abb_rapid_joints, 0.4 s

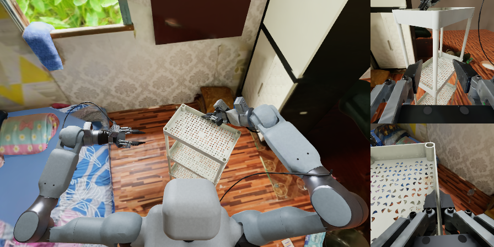R joints -67 -56 45 105 123 -18 -41, 477 -72 803, 41 70 -59, 86 -51 0, 5. L joints -5 -1 25 -99 -81 15 76, 384 204 758, 10 -98 -17, -99 -10 0, 49. Camera -101 27 1624, 55 -2 -84, 0 -100 2
T_ROB_R: MoveAbsJ [-66.8,-56.3,44.7,105.3,123.5,-18.1,-41.3], vmax, fine, tool0;
T_ROB_R: g_MoveTo 5.3;
T_ROB_L: MoveAbsJ [-5.1,-1.5,24.9,-99.5,-81.1,14.9,75.9], vmax, fine, tool0;
T_ROB_L: g_MoveTo 49.1;

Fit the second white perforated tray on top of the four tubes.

T_ROB_R: MoveAbsJ [-66.0,-56.6,44.8,104.2,123.6,-19.5,-42.5], vmax, fine, tool0;
T_ROB_R: g_MoveTo 30.5;
T_ROB_L: g_MoveTo 50.2;
